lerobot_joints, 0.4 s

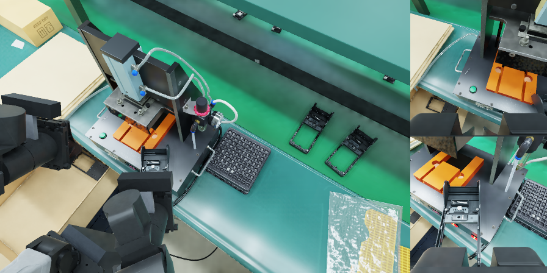R joints 53 78 62 -30 17 14, 242 43 158, 62 36 -69, 52 -85 3, 3. L joints 13 55 63 -53 -4 -4, 236 278 220, 68 23 -70, 32 -95 0, 12. Camera 202 -94 745, 37 22 -90, 51 -86 0
{"right_j1.pos": 53.0, "right_j2.pos": 77.8, "right_j3.pos": 61.9, "right_j4.pos": -30.4, "right_j5.pos": 16.6, "right_j6.pos": 13.9, "right_grip.pos": 4, "left_j1.pos": 13.4, "left_j2.pos": 54.5, "left_j3.pos": 63.0, "left_j4.pos": -52.8, "left_j5.pos": -3.8, "left_j6.pos": -3.8, "left_grip.pos": 16}

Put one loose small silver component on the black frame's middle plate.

{"right_j1.pos": 65.7, "right_j2.pos": 100.9, "right_j3.pos": 87.0, "right_j4.pos": -41.1, "right_j5.pos": 40.2, "right_j6.pos": 41.7, "right_grip.pos": 0, "left_j1.pos": 38.4, "left_j2.pos": 57.7, "left_j3.pos": 62.7, "left_j4.pos": -46.6, "left_j5.pos": 2.2, "left_j6.pos": 1.9, "left_grip.pos": 17}
